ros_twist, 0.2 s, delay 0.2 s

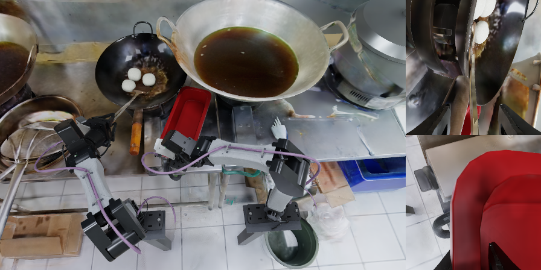R 209 105 156, 37 43 -82, 91 -34 24, 20. L 318 313 260, 87 -32 -37, 36 -9 93, 35. Camera -178 17 991, 49 -3 -87, -6 -100 0

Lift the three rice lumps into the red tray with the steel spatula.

right_twist: {linear: {x: 0.000, y: 0.000, z: 0.000}, angular: {x: 0.00, y: 0.00, z: 0.00}}
right_gripper: {position: 0.000}
left_twist: {linear: {x: -0.002, y: 0.000, z: 0.002}, angular: {x: 0.00, y: 0.00, z: 0.00}}
left_gripper: {position: 0.035}
